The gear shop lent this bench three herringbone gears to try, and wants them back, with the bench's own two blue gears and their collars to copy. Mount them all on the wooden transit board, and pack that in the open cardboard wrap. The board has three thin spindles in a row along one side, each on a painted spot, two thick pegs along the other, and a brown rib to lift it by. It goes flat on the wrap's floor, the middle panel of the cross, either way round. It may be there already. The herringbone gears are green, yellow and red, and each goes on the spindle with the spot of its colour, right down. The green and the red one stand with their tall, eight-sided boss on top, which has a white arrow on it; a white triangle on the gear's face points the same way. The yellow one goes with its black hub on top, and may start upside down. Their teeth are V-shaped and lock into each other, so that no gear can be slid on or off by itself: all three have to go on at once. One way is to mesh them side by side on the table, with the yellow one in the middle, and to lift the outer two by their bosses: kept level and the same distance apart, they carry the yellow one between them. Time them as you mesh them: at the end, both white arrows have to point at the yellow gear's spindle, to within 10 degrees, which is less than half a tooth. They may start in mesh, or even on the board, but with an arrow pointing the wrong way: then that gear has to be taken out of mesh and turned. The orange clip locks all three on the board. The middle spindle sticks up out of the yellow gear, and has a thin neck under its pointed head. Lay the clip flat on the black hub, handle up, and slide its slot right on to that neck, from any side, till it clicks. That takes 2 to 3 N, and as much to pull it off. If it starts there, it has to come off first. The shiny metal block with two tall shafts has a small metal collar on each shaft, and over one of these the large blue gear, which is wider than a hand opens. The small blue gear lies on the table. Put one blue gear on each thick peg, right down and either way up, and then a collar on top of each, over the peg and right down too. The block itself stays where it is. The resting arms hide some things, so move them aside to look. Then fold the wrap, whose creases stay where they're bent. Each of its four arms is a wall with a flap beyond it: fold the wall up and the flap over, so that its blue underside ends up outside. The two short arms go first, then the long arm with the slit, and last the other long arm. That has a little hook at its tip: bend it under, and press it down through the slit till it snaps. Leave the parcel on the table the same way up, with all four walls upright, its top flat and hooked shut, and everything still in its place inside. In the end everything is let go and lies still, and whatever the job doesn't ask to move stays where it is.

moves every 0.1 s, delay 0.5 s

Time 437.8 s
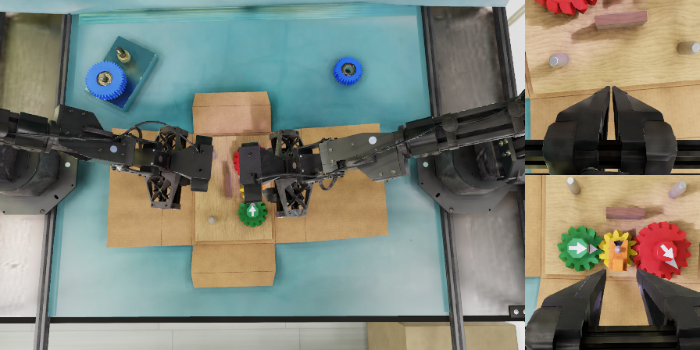C579 R501681273453588498494499600029 L469690280533595500491503400000

R498501500 L502504497
R498499501 L501502497
R499497501 L500500497
R499495500 L500498497
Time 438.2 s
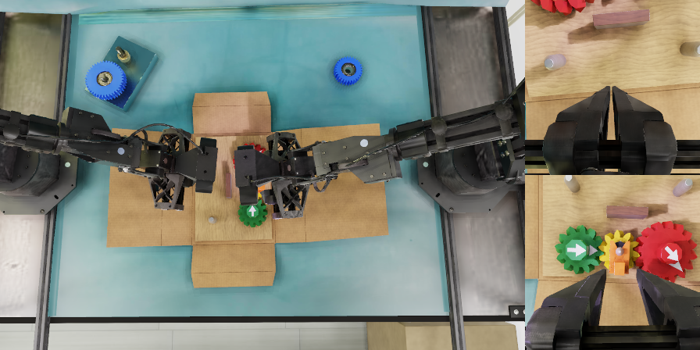C579 R500683273454589498494499600029 L470693280531595500491503400000

R498494501 L501496497
R498493501 L501496497
R498493501 L500497497
R499493500 L501496497
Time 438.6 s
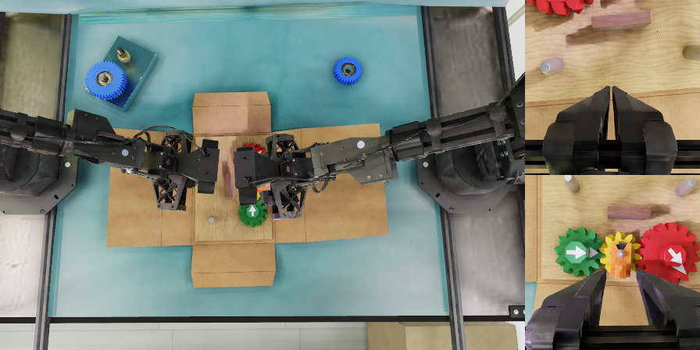C579 R499685273453588498494499600029 L471695280532595500491503400000

R499493500 L501496498
R499495500 L501496499
R499497500 L501496500
hold
hold
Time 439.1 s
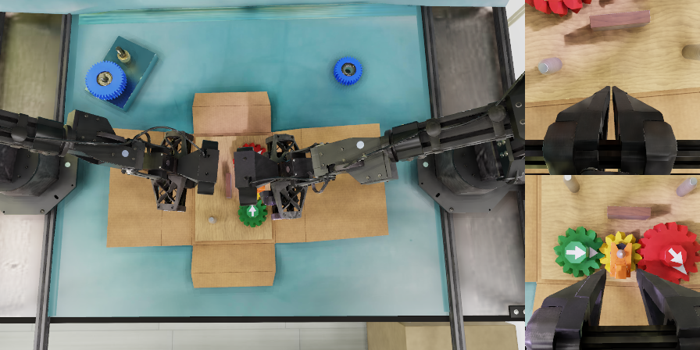C579 R499685273453588498494499600029 L471695280532595500491503400000

hold
hold
hold
R500505501501503500500 L499507501
